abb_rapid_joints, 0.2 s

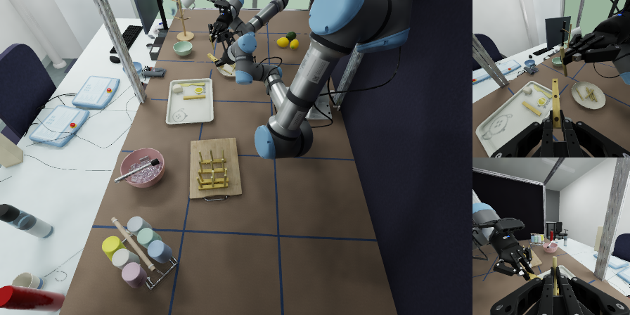R joints 44 -66 89 5 105 25, 542 -126 323, 41 88 -25, 91 -42 1, 8. L joints -30 -128 -100 -129 -91 -26, 494 -23 248, 46 -56 -69, -77 -63 0, 18. Camera 357 1109 1015, 3 -57 -82, -100 -4 -1
T_ROB_R: MoveAbsJ [44.3,-66.2,88.5,4.7,104.7,25.4], vmax, fine, tool0;
T_ROB_R: g_MoveTo 8.3;
T_ROB_L: MoveAbsJ [-29.8,-127.6,-99.7,-128.8,-90.9,-26.4], vmax, fine, tool0;
T_ROB_L: g_MoveTo 17.9;

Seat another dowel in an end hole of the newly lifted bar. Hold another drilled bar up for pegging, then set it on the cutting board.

T_ROB_R: MoveAbsJ [43.5,-63.9,86.2,5.0,103.4,25.7], vmax, fine, tool0;
T_ROB_R: g_MoveTo 0.3;
T_ROB_L: g_MoveTo 0.2;
